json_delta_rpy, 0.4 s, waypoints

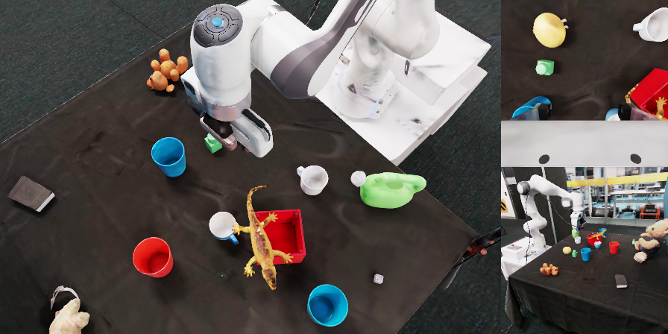R 498 -9 205, -1 0 -100, -6 100 0, 80. Camera 739 318 851, -30 -33 -89, -74 67 0

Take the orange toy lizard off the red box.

{"arm": {"position": {"x": 51.5, "y": 107.6, "z": -24.6}, "rotation": {"roll": 0.0, "pitch": -0.7, "yaw": 35.4}, "grip": 0.83}}
